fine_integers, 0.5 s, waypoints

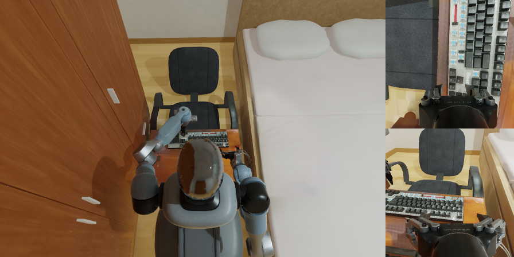R 410 -205 140, 79 13 -60, 15 -99 -2, 104. L 566 102 62, 9 7 -99, -99 -5 -9, 53. Camera -166 15 1526, 46 1 -89, -1 -100 -1
40951,-20501,13964,-27273,-1920,-13589,10360,56578,10168,6161,-21963,20887,-218,5290

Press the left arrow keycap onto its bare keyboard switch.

40952,-20502,13964,-27273,-1920,-13589,10360,54678,12651,7452,-20788,19980,-540,8496
